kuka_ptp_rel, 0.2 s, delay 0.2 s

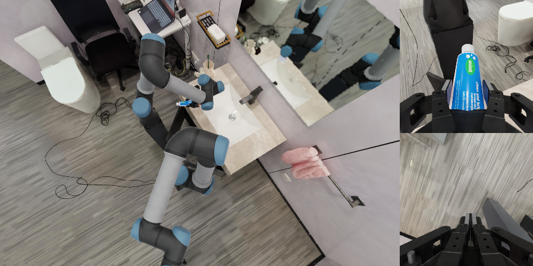R joints -320 -108 117 -99 -90 17, -187 -581 804, 0 0 -100, -40 92 0, 1. L joints -210 -69 115 -83 -96 -185, 307 194 596, -73 31 -61, 39 92 0, 43. Camera 62 -388 1848, 15 25 -96, 86 -51 0

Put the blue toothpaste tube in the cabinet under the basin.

R: GRIP(0.0)
L: PTP_REL {A1 0.04, A2 0.05, A3 -0.05, A4 0.01, A5 0.03, A6 0.02}
L: GRIP(27.9)
